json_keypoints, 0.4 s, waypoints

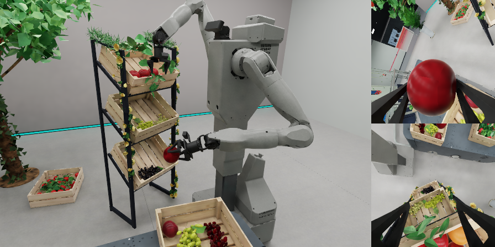R 441 -160 1288, 7 22 -97, 98 15 10, 89. L 473 243 916, 84 -37 -40, -52 -35 -77, 79. Camera 750 1244 1466, -31 -89 -34, -95 33 0
{"right": {"points": [432.4, -186.9, 1404.8, 387.0, -168.1, 1282.4, 494.3, -151.8, 1293.8]}, "left": {"points": [372.5, 287.9, 963.8, 447.1, 225.4, 877.8, 499.1, 260.6, 954.8]}}

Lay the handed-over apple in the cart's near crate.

{"right": {"points": [463.5, -273.3, 1417.4, 440.3, -255.5, 1288.8, 545.4, -274.2, 1314.0]}, "left": {"points": [399.6, 359.7, 890.6, 459.8, 307.4, 791.1, 514.7, 356.3, 835.8]}}
